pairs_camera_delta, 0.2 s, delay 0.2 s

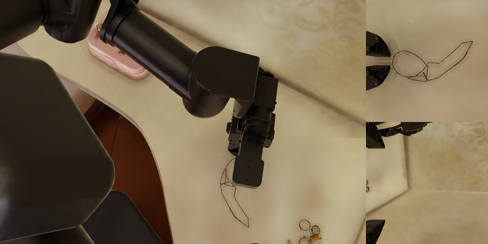R 166 230 725, 66 -55 52, 73 63 -27, 105. L 129 60 971, 0 38 93, -98 -17 7, 14. Camera 954, 0 -37 -93

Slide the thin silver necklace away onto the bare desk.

L: position x=+5 y=+43 z=-14 rotation rx=+0.5 ry=+8.6 rz=+21.0 grip=+1
